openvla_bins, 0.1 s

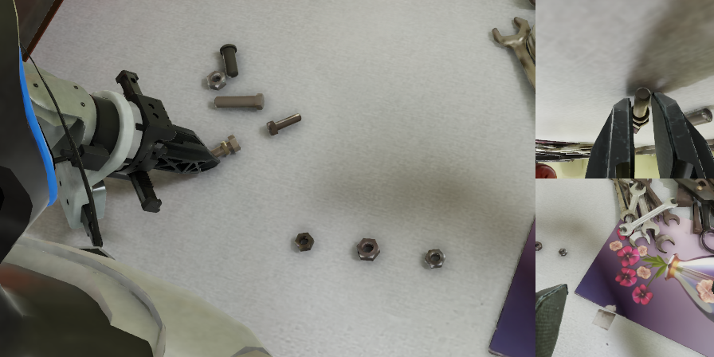R 222 73 508, 6 -42 91, 99 -10 -12, 82. L -53 -20 831, 67 15 73, -40 -76 52, 9. Camera 701, -17 -49 -85

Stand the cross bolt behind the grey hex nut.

128 128 128 128 128 128 255 128 128 128 128 128 128 0
